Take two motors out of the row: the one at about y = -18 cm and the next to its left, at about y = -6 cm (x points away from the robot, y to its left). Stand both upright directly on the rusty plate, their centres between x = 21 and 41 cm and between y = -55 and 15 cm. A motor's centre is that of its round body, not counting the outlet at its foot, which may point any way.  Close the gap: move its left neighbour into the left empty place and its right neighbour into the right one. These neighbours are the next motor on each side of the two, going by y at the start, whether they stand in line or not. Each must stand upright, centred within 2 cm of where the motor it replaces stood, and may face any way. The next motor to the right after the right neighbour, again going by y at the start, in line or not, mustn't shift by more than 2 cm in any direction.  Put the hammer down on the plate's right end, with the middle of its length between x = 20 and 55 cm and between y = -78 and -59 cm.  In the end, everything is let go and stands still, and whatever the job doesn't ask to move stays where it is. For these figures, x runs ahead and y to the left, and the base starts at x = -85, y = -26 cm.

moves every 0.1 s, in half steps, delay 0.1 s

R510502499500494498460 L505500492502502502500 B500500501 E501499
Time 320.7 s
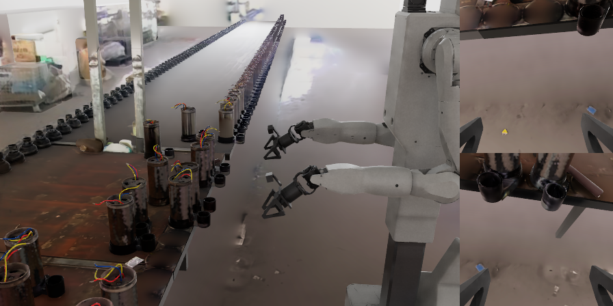C520 R539685757421559516508483598089e691656738 L529688610422562497508516598089e681657605 E500544

R516494503498488496460 L509494483504506504500
R541498506497470488470 L522494458505512506500
R557496509497456484491 L530492431507514509500
R583498513496440478500e556450674 L543490400509518511500
R604502513494428472500e554426704 L554492387509524513500
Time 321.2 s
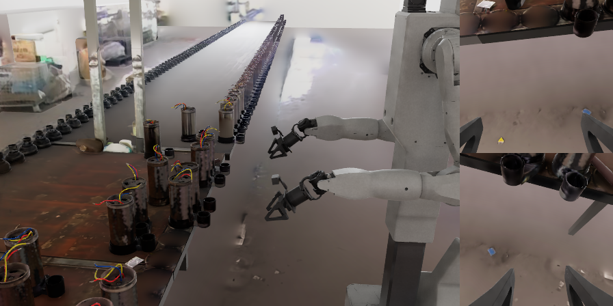C520 R547687756425566497484487598045e696653752 L534686600418557510518510598089e687654594 E500544

R611504508493422470500e545410707 L560492382509528515500
R619502503491416469500e535396708 L561492378509526515500
R607500507494426472500e524402681 L560494380511526513500
R595496510494436474500e516410655 L560494384511528513500
R573494510496452482500e510428618 L558494384511528515500
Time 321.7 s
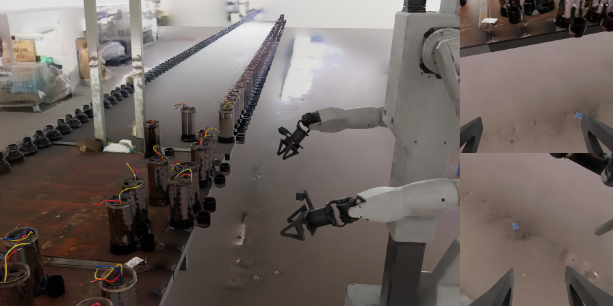C520 R561690755441575470451496587045e702644775 L548683572417542536541503591089e698646572 E500544

R547492512499468488500e505448580 L556492381511526515500
R521490512499484494500e500470544 L556492383513526513500
R501488506 L556490383513526515500
R493488493 L552488383511526515500
R493488493 L550488383511524515500
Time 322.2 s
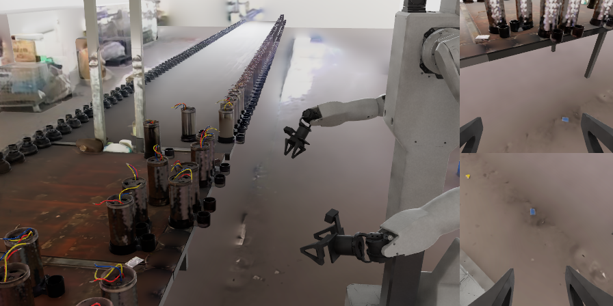C520 R568690758451578462439500579045e703636787 L563682544424526560562499579089e697638557 E500544

R493488493 L535484398509520513500
R493490493 L525480415509516513500
R496492496 L513482445505512510500
R496492498 L503486464503506508500
R498496498 L499490486
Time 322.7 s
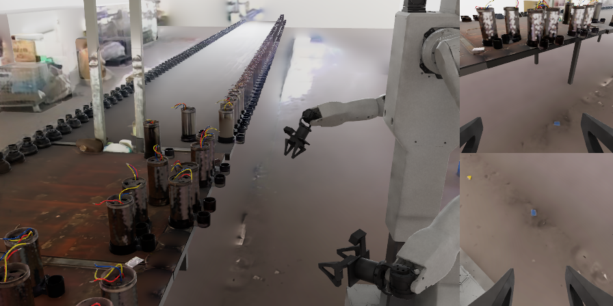C520 R568689757450578462439500579045e703636787 L571680525431516571572500570089e689634550 E500544

L496492496
L498494500
L498494500
L498494502
L496494502
L498496500
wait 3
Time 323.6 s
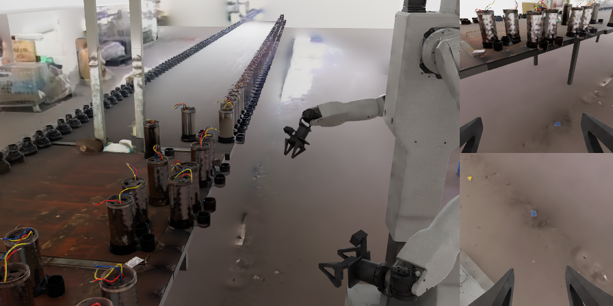C520 R568689757450578461439500579045e702636787 L571679525431515571572500569089e687633550 E500544

hold
B505498500
B509496500
B514494500
B517492500
B518492500
B519492500
B519492500
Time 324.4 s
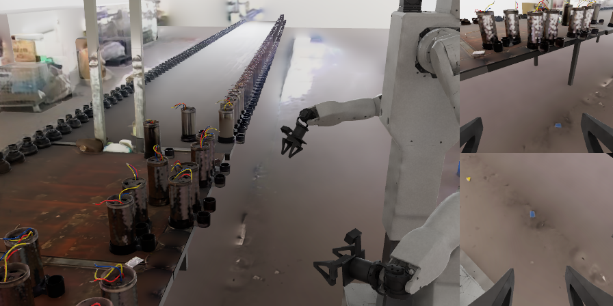C520 R564689759450578461439500579045e698636789 L566679527431515571572500569089e683633552 E500544

B519492500
B519491500
B518491500
B518491500
B518492500
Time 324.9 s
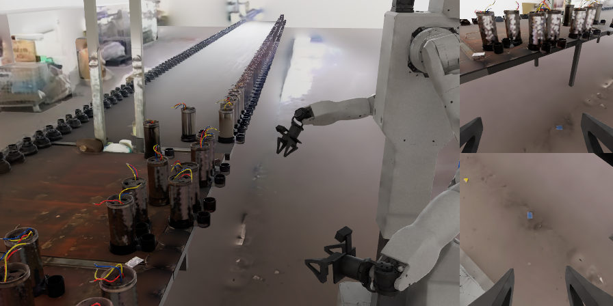C520 R558689762450578461439500579045e693636792 L561679530431515571572500569089e677633555 E500544

B519492500
B519492500
B519492500
B519492500
B519492500
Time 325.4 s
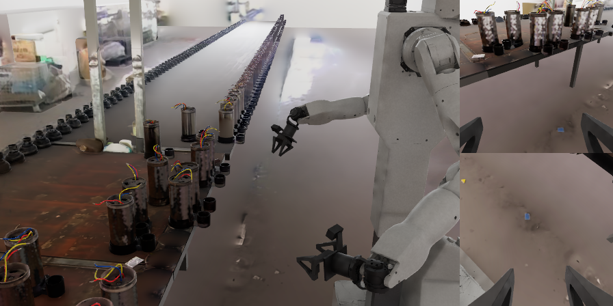C520 R553689764450578461439500579045e687636795 L555679533431515571572500569089e672633557 E500544

B519491500
B519491500
B519491500
B519492500
B518492500
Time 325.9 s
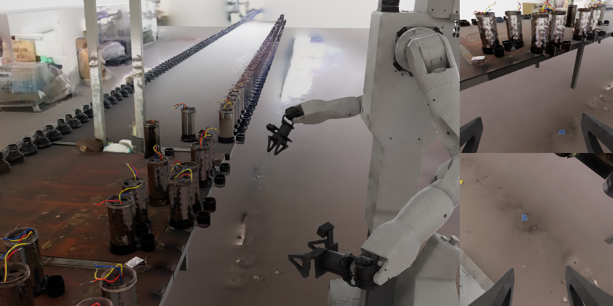C520 R547689767450578461439500579045e682636798 L550679536431515571572500569089e667633560 E500544

B518492500
B518492500
B519491500
B519491500
B519491500
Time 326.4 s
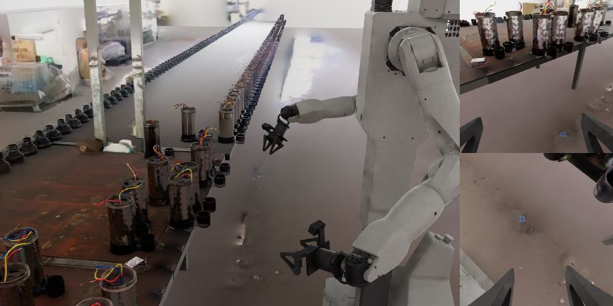C520 R542689770450578461439500579045e676636800 L544679539431515571572500569089e661633563 E500544

B519492500
B519492500
B519492500
B519492500
B519491500
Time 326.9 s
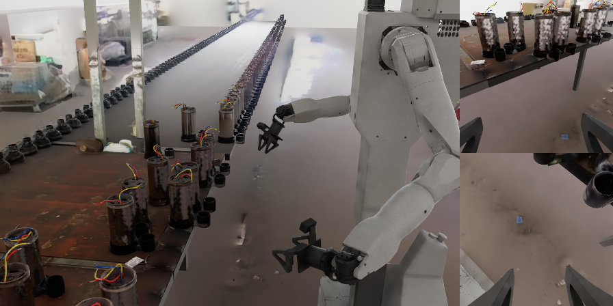C520 R536689773450578461439500579045e671636803 L539679541431515571572500569089e656633566 E500544

B518491500
B518491500
B518492500
B519492500
B519492500
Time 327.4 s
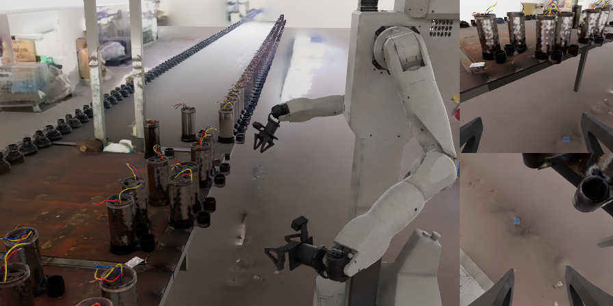C520 R531689776450578461439500579045e665636806 L533679544431515571572500569089e650633569 E500544

B519492500
B519492500
B519492500
B519492500
B519491500
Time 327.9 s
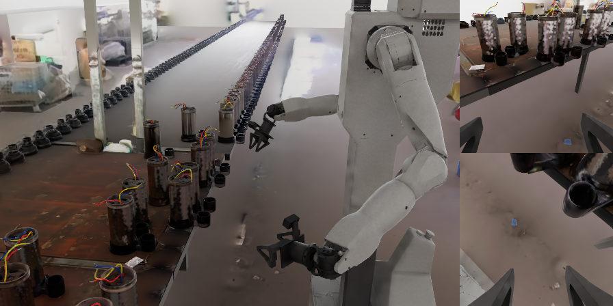C520 R525689779450578461439500579045e660636809 L528679547431515571572500569089e645633572 E500544

B519491500
B518491500
B518492500
B518492500
B519492500
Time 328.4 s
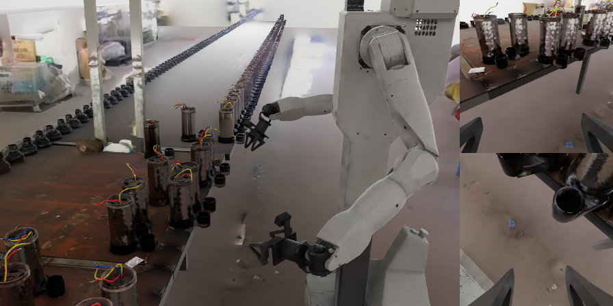C520 R520689782450578461439500579045e654636812 L522679550431515571572500569089e639633575 E500544

B519492500
B519491500
B519491500
B519491500
B519492500
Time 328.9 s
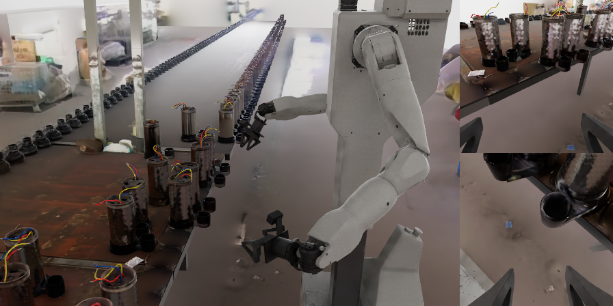C520 R514689784450578461439500579045e649636815 L517679553431515571572500569089e634633578 E500544

B519492500
B519492500
B518492500
B518492500
B518492500
